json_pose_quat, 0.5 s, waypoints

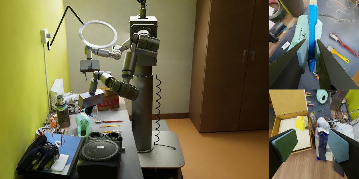R 410 -144 201, -12 69 -72, 98 19 1, 59. L 359 334 130, 24 -26 -93, -73 -69 1, 12. Base. Camera 64 1986 883, 0 -94 -34, -100 0 0
{"right": {"position": [0.410, -0.144, 0.201], "rotation": [0.287, -0.590, -0.715, -0.243], "gripper": 0.059}, "left": {"position": [0.359, 0.334, 0.130], "rotation": [0.074, 0.904, -0.388, 0.165], "gripper": 0.012}, "base": [0.000, 0.000, 0.000]}

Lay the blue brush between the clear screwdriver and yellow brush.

{"right": {"position": [0.411, -0.145, 0.210], "rotation": [0.287, -0.591, -0.714, -0.242], "gripper": 0.060}, "left": {"position": [0.301, 0.332, 0.121], "rotation": [0.044, 0.950, -0.251, 0.182], "gripper": 0.000}, "base": [0.000, 0.000, -0.002]}
